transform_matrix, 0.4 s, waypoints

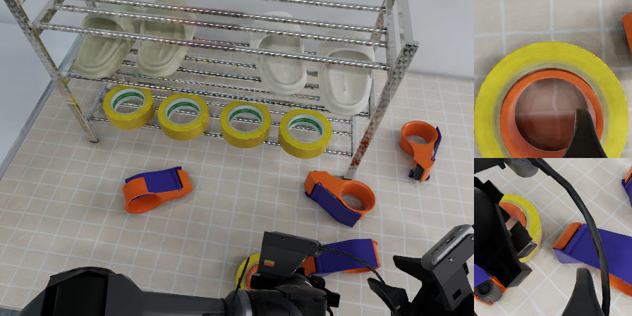R 213 -201 192, 50 54 -67, 73 -68 0, 51. L 205 -64 81, 41 -1 -91, -5 -100 -1, 49. Camera 13 2 768, 54 10 -84, 18 -98 0
right matrix: 0.459 0.733 0.501 0.213 0.491 -0.680 0.545 -0.201 0.740 -0.004 -0.672 0.192; gripper: 0.051
left matrix: 0.912 -0.048 0.408 0.205 -0.047 -0.999 -0.012 -0.064 0.408 -0.008 -0.913 0.081; gripper: 0.049

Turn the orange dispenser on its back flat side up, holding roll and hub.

right matrix: 0.459 0.733 0.502 0.213 0.492 -0.680 0.544 -0.201 0.740 -0.003 -0.672 0.191; gripper: 0.050
left matrix: 0.926 -0.057 0.374 0.204 -0.050 -0.998 -0.028 -0.061 0.375 0.007 -0.927 0.038; gripper: 0.048
